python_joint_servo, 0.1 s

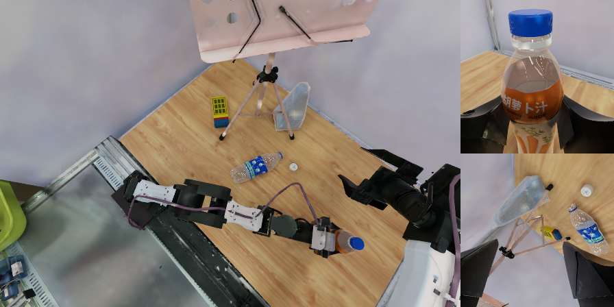R joints 6 114 116 -55 -20 85, 492 -158 251, 53 40 -75, -76 -18 -63, 85. L joints -61 145 93 65 -1 0, 337 -286 133, 49 -84 22, -87 -50 0, 51. Camera 151 -2 750, 24 23 -94, 69 -73 0
right.servo_j([0.113, 1.996, 2.030, -0.953, -0.354, 1.479])
right.gripper.move(0.085)
left.servo_j([-1.067, 2.528, 1.617, 1.133, -0.010, 0.005])
left.gripper.move(0.051)

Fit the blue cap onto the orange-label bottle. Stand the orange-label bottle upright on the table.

right.servo_j([0.114, 1.991, 2.024, -0.952, -0.355, 1.479])
right.gripper.move(0.086)
left.gripper.move(0.019)
